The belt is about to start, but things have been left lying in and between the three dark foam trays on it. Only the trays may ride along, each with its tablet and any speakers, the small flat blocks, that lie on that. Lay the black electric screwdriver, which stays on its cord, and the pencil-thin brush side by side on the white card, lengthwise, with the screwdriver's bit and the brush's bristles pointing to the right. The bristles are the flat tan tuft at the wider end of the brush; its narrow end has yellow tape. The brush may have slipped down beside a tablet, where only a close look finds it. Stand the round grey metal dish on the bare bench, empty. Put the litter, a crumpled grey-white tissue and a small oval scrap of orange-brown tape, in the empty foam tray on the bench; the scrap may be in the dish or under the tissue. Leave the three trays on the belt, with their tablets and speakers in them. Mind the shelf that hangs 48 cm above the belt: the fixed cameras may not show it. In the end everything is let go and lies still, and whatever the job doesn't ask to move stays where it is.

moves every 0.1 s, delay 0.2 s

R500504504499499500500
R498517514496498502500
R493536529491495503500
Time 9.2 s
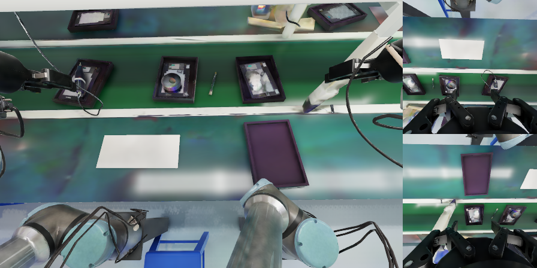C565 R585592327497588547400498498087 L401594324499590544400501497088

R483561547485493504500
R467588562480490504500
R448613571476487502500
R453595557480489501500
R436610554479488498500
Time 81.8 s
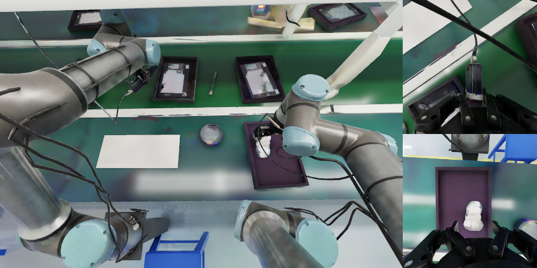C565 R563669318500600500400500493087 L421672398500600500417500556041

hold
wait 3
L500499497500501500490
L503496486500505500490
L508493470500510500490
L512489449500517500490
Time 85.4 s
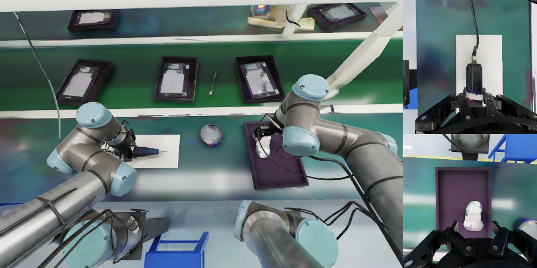C565 R563669318500600500400500493087 L421682308499600500501500600041

L499517500
L500515500
L500510500500500499521
L500506501500500499521
L500503501500500499521
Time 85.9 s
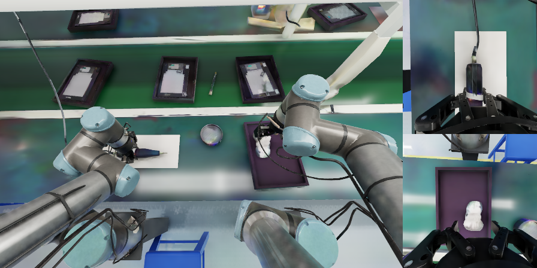C565 R563669318500600500400500493087 L421687308499600500501500600041

L500502500500500500521
L500501500500500500520
L500501500500499500505
hold
hold
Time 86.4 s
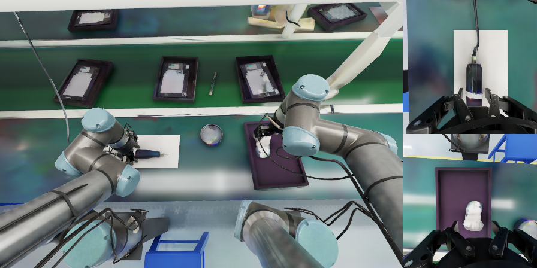C565 R563669318500600500400500493087 L421688308500600500501500600062

hold
hold
hold
hold
hold
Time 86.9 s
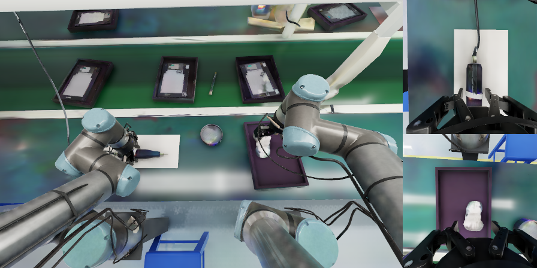C565 R563669318500600500400500493087 L421689308500600500500500600062

L500495500
L500490500
L500485500
L500481501
L500480501
L500479501
L500479500500501500476
L500478500500501500476
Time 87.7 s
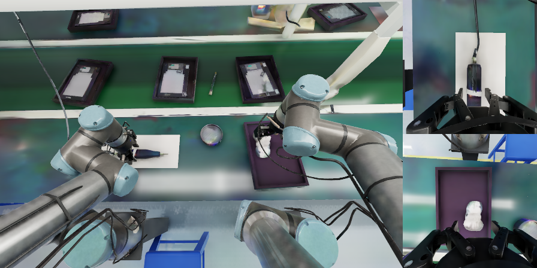C565 R563669318500600500400500493087 L421685308500600500500500600062

L501478500500501500476
L501478501
L501484501500500500487
L501489501
L501493501
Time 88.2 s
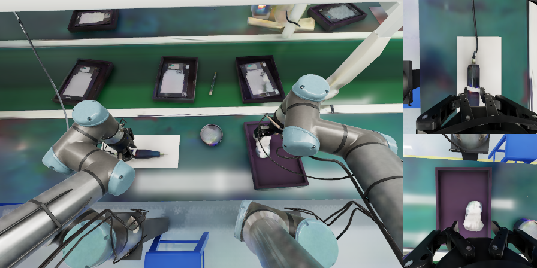C565 R563669318500600500400500493087 L421679308500600500501500600038

L501496501
L501497501
L500498500
hold
hold
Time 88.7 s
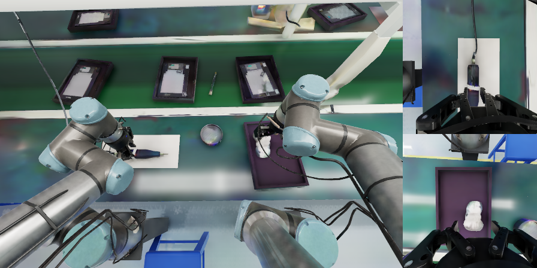C565 R563669318500600500400500493087 L421676308500600500500500600038

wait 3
L502500503
L506496510500497500500
L514490521500494500500
L524482536500489500500
L534476550500484500500
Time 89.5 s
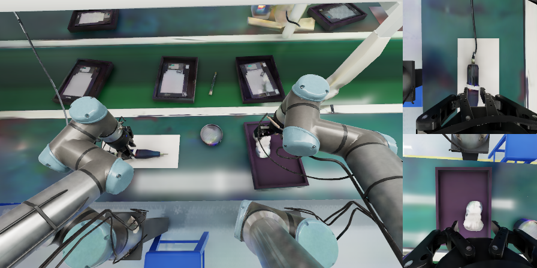C565 R563669318500600500400500493087 L421676309500600500500500600038

L545471564500479500500
L555469577500475500500
L564468588500471500500
L573470598500468500500
L581474605500466500500
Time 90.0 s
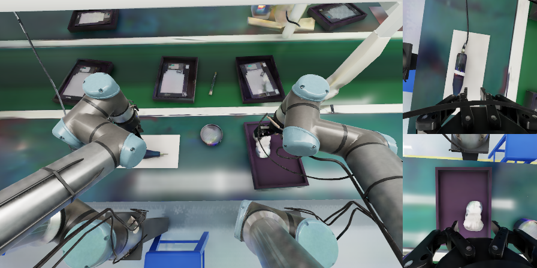C565 R563669318500600500400500493087 L431668325500600500483500598038

L564482581500473500500
L569487584500472500500
L574493587500470500500
L583499595500466500500
L567501575500473500500
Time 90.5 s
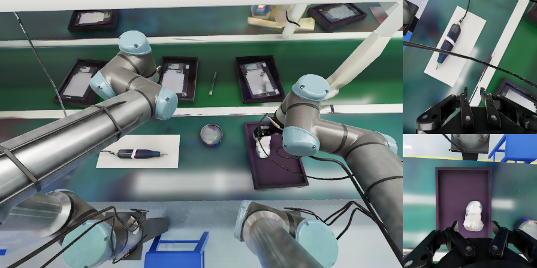C565 R563669318500600500400500493087 L452661353500600500453500588038

L571507577500471500500
L574514577500470500500
L581520580500467500500
L584527581500466500500
L583532576500466500500
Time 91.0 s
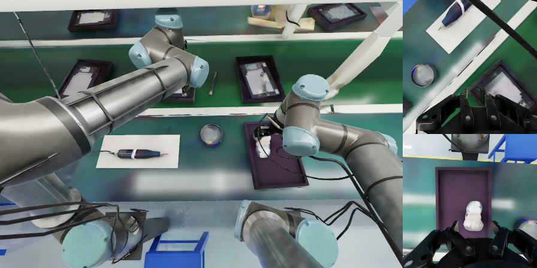C565 R563669318500600500400500493087 L473661379500600500428500569038

L578536569500467500500
L571538559500470500500
L562537550500473500500
L552534540499477500500
L541529531499481500500
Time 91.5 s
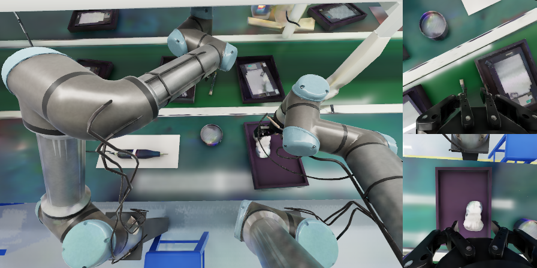C565 R563669318500600500400500493087 L497670402500600500409500541038

L530522521499486500500
L519515513500491500500
L511510507500495500500
L506506503
L503504501
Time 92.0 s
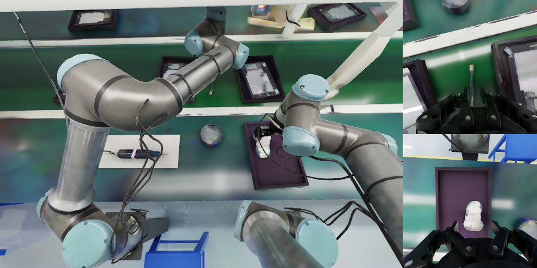C565 R563669318500600500400500493087 L508678411500600500403500523038

L501503501
L501502500
hold
hold
hold
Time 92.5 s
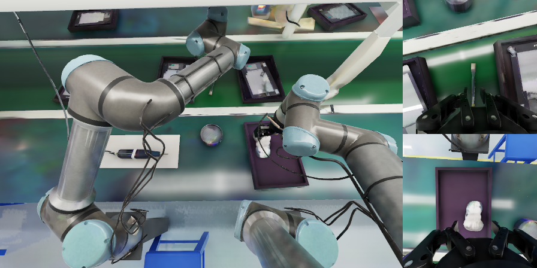C565 R563669318500600500400500493087 L509679411500600500402500522038

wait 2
L499505499
L498510498
L498516497500501500509
L497520496500501500509
L497522497500501500510
L498523497500501500510
L498523498
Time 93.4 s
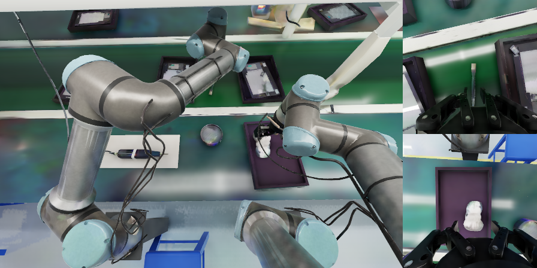C565 R563669318500600500400500493087 L509682411500600500402500522041

L498523498
L499521499
L499519499
L499514499499500501460
L499509499499500501460
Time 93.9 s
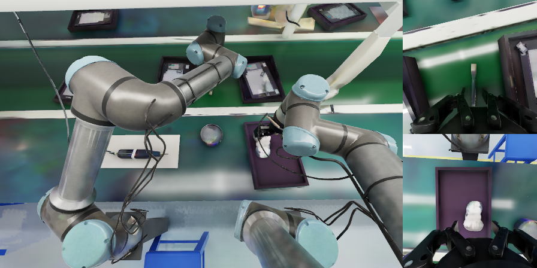C565 R563669318500600500400500493087 L509688411500600500403500523048

L499505499499500501460
L499502499
L500501499500500500463
L500501500500500500477
L500500500500500500491
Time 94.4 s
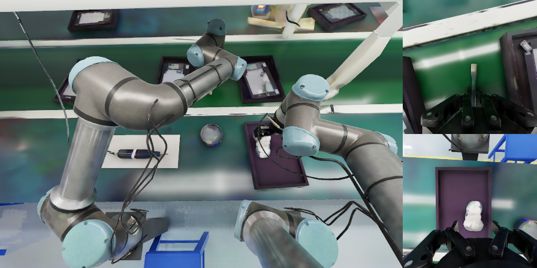C565 R563669318500600500400500493087 L509691410500600500403500523016

L500500500500500500491
L500500500500500500492
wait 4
L500494500
L500488500
L500482500
L500477500
L500473501
L500472501
L500472501
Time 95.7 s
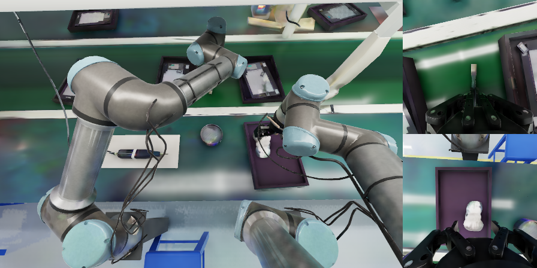C565 R563669318500600500400500493087 L509689410499600499403500523009

L500472501
L500472501
L500472501
L500477501
L501483501
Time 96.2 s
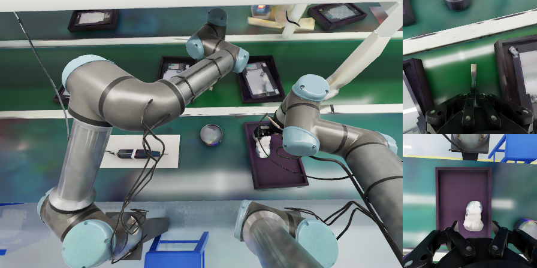C565 R563669318500600500400500493087 L509681410499600499403500523009

L500489500
L500493500
L500495500
L500496501
L500497500
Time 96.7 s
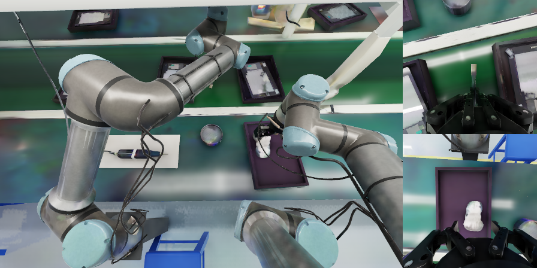C565 R563669318500600500400500493087 L509677410499600499403500523009

L500498500
hold
hold
hold
hold
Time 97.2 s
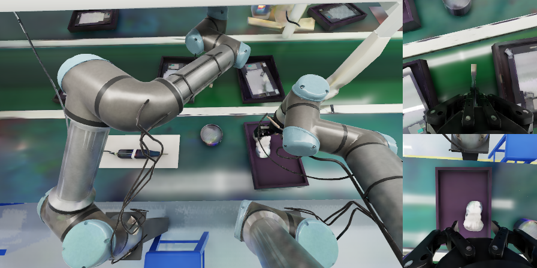C565 R563669318500600500400500493087 L509676410500600500403500523009

hold
L499500500
L494498497500496500492
L487495493500492500492
L478492488500486500492
L468489481500480500492
L458486475500475500492
L449484467500470500492
L441483460500465500492
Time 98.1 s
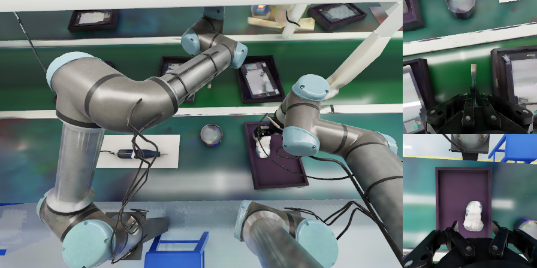C565 R563669318500600500400500493087 L504674408500600500401500513009

L433483452500461500492
L427485444500457500492
L421487437500454500492
L417491430500452500492
L414495423500451500492
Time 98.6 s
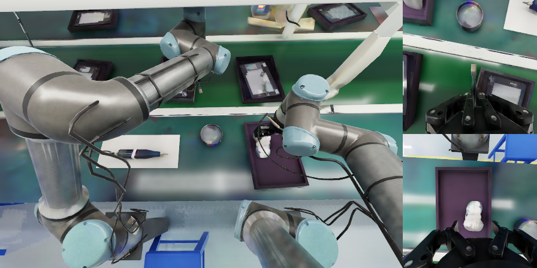C565 R563669318500600500400500493087 L487669395500600500403500476009

L413499417500450500492
L413504412500450500492
L415508409500450500492
L417513408500451500492
L421517408500453500492
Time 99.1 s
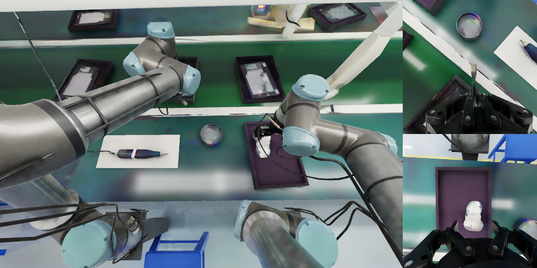C565 R563669318500600500400500493087 L462667371500600500427500431009

L426520411500455500492
L432522415500459500492
L439523421500462500492
L447523429500467500492
L456521438500472500492
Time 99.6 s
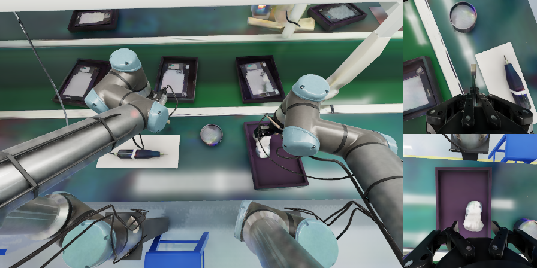C565 R563669318500600500400500493087 L439672344500600500468500405009

L465518450500477500492
L475514464500483500492
L484509477500489500492
L490506486500494500492
L495503493
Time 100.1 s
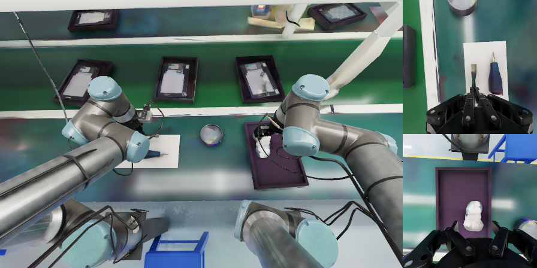C565 R563669318500600500400500493087 L427677326500600500495500400009

L497502496
L498502498
L499501499
hold
hold
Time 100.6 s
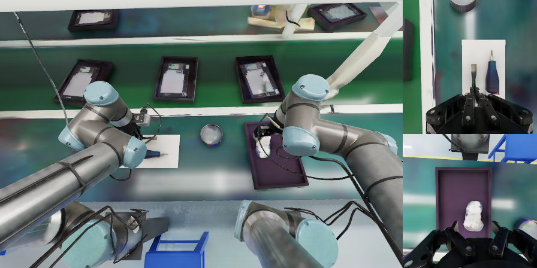C565 R563669318500600500400500493087 L425678324500600500499500400009

hold
L500505500
L501510500
L501515500
L501519500
L501520500
L501521500
L501521500
L501521500
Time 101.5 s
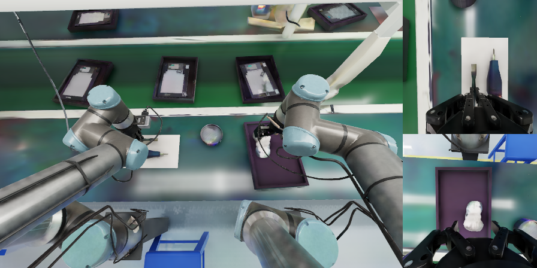C565 R563669318500600500400500493087 L425682324500600500499500400009

L501519500
L501516500
L501511500500500500518
L501507500500500500518
L501504500500500500518
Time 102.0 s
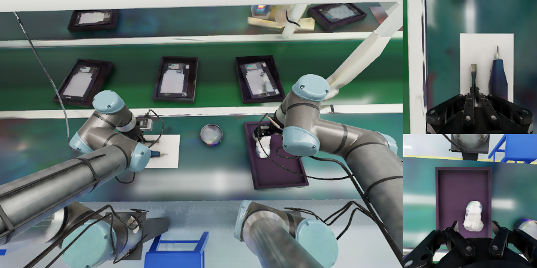C565 R563669318500600500400500493087 L426688324500600500499500400009

L500502500500500500518
L500501500499500500511
hold
hold
hold
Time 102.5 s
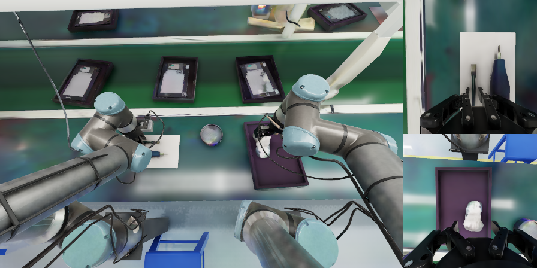C565 R563669318500600500400500493087 L426690324500600500500500400026

hold
hold
hold
hold
L500494500
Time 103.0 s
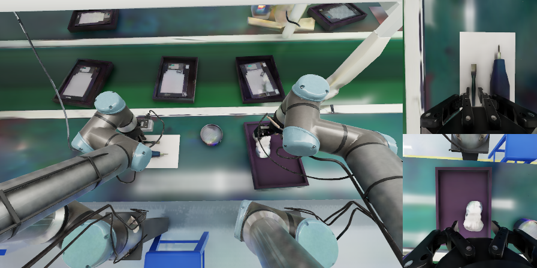C565 R563669318500600500400500493087 L426690324500600499500499400026

L500489500
L500483500
L500479500
L500477500
L500476500
L500476500501500500540
L500476500501500500540
